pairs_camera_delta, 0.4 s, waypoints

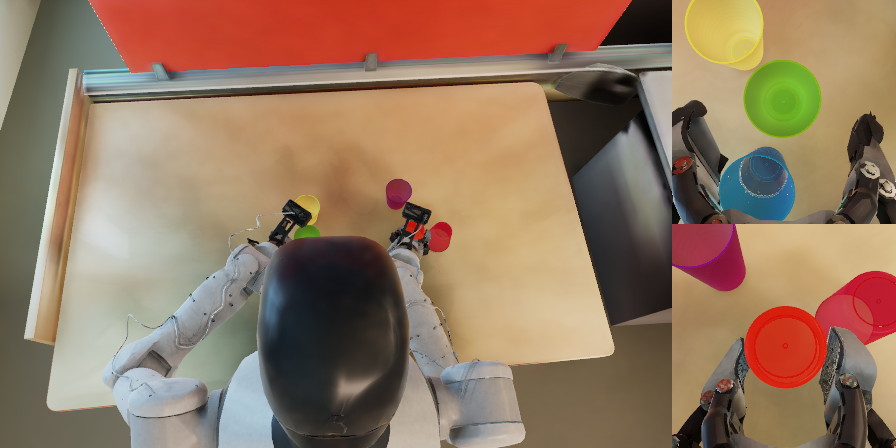R 213 23 1320, 29 -43 86, 92 36 -13, 59. L -90 40 1278, 39 -25 89, 82 53 -21, 101. Camera 1323, 0 -36 -93

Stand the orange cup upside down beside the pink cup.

R: position x=-2 y=+4 z=+12 rotation rx=+0.0 ry=+0.0 rz=+0.3 grip=-10 | L: position x=+3 y=+1 z=+21 rotation rx=-0.1 ry=-0.1 rz=+0.0 grip=+1
